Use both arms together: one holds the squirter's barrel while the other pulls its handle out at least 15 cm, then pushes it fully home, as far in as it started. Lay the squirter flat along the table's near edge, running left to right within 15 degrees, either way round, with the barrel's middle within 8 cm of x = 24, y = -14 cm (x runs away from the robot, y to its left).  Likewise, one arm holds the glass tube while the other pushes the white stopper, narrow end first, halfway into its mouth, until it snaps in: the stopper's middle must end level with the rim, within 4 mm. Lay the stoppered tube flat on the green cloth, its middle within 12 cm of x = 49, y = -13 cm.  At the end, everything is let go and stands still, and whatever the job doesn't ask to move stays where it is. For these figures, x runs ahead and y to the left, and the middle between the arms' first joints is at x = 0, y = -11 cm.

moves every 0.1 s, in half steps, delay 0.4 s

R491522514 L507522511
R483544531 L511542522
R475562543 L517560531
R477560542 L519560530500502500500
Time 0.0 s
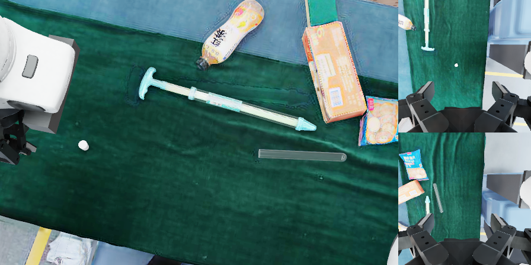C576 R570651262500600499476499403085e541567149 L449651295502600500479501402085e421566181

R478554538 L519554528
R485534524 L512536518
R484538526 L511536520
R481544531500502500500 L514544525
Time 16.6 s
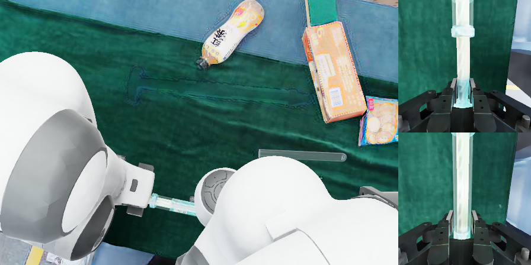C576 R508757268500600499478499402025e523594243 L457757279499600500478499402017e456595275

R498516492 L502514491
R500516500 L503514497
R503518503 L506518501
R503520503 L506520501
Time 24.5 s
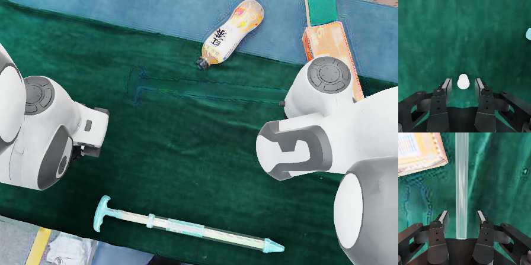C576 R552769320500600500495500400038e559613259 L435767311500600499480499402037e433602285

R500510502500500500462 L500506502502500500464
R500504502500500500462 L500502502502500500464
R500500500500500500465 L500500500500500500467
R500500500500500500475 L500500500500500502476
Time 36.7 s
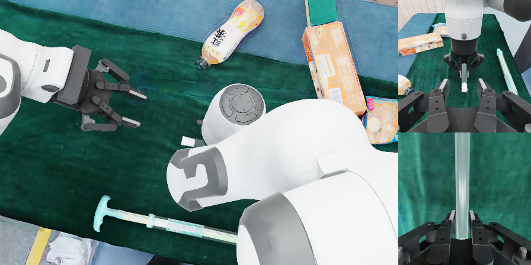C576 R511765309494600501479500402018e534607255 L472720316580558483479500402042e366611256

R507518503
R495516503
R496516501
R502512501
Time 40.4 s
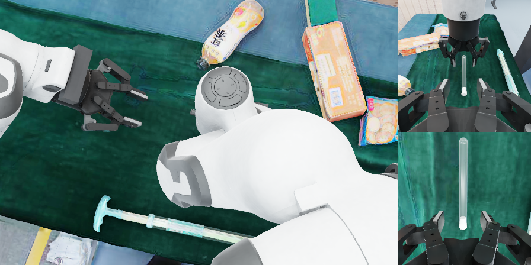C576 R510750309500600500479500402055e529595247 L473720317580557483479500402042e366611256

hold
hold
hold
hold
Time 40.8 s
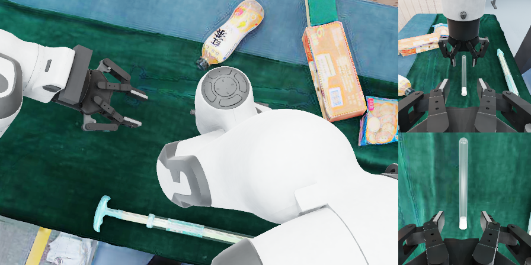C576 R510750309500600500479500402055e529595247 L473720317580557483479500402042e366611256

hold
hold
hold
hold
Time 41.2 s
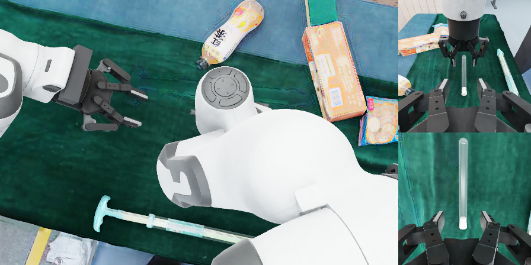C576 R510750309500600500479500402055e529595247 L473720317580557483479500402042e366611256

done
